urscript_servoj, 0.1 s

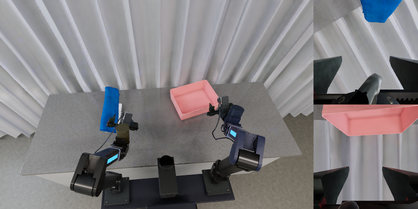R joints -24 84 30 30 -29 -11, 386 -334 255, 93 12 -35, -12 99 2, 64. L joints -17 76 16 42 -23 23, 351 219 246, 95 11 -29, 4 87 48, 86. Camera -148 50 1085, 56 -4 -83, -9 -100 -2
servoj([-0.4109, 1.4581, 0.5201, 0.5218, -0.4980, -0.1938]) # right
rq_move(65) # right
servoj([-0.2988, 1.3348, 0.2752, 0.7392, -0.4005, 0.4046]) # left
rq_move(0) # left

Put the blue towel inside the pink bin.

servoj([-0.4260, 1.5950, 0.6501, 0.4426, -0.5281, -0.2337]) # right
servoj([-0.3411, 1.4773, 0.3342, 0.8103, -0.5243, 0.4785]) # left
